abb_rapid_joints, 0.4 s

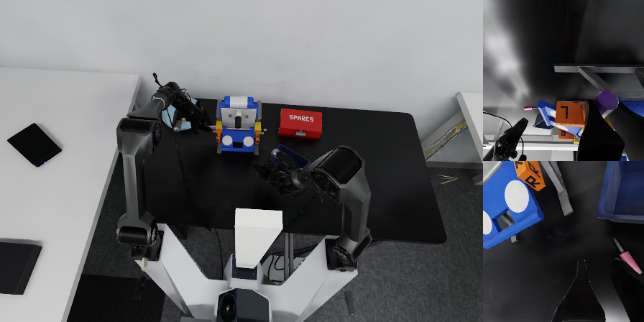R joints 46 114 -35 34 -26 34, 290 -71 71, 58 24 -78, -27 -85 -46, 30. L joints -3 134 -99 -36 64 -78, 456 160 111, 1 -53 -85, 100 1 0, 20. Camera -150 14 988, 46 1 -89, 5 -100 2
T_ROB_R: MoveAbsJ [46.2,114.1,-34.6,34.4,-25.6,33.6], vmax, fine, tool0;
T_ROB_R: g_MoveTo 30.1;
T_ROB_L: MoveAbsJ [-2.7,134.3,-99.2,-36.3,63.6,-77.6], vmax, fine, tool0;
T_ROB_L: g_MoveTo 19.9;

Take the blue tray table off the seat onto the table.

T_ROB_R: MoveAbsJ [42.8,112.0,-42.0,31.3,-13.6,51.9], vmax, fine, tool0;
T_ROB_R: g_MoveTo 35.1;
T_ROB_L: g_MoveTo 8.1;
